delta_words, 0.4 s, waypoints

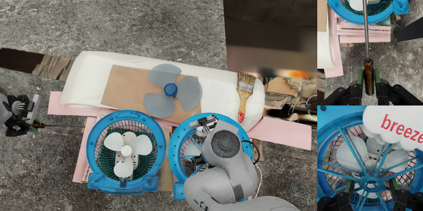R 174 1080 280, 4 99 17, 93 -10 35, 63. L -397 977 356, 30 95 -3, -12 0 -99, 19. Camera 1261, 0 92 40, 100 0 0

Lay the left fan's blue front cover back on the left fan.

R left 10 up 36 near 6 tipaway 0 close 40 L right 0 close 19
